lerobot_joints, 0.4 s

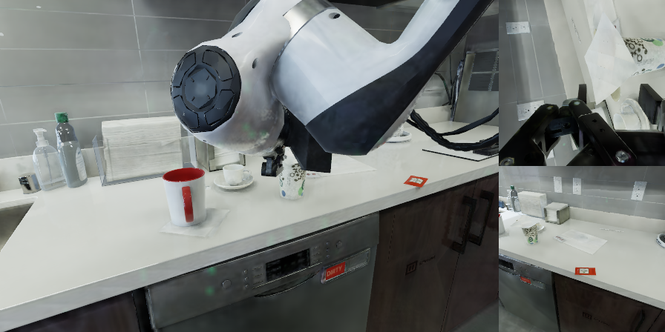R joints 22 -4 18 -143 -84 110 49, 503 130 180, 70 -63 -33, -23 24 -94, 54. Camera 37 400 302, 88 -37 -31, -40 -92 -4
{"j1.pos": 22.1, "j2.pos": -3.8, "j3.pos": 17.6, "j4.pos": -143.1, "j5.pos": -84.1, "j6.pos": 110.3, "j7.pos": 49.0, "grip.pos": 62}

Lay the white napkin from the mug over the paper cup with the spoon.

{"j1.pos": 22.6, "j2.pos": -5.3, "j3.pos": 18.0, "j4.pos": -143.3, "j5.pos": -81.6, "j6.pos": 109.7, "j7.pos": 46.5, "grip.pos": 62}
